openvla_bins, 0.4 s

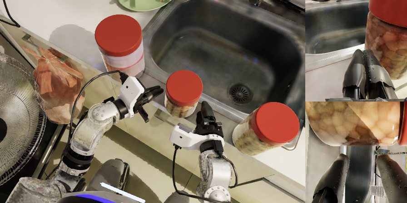R 129 22 605, -3 -74 67, 17 -67 -73, 32. L 15 -31 630, 81 -42 41, 57 74 -36, 0. Camera 618, 0 -41 -91

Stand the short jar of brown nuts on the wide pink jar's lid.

118 123 130 129 127 122 103 139 132 125 127 134 136 0
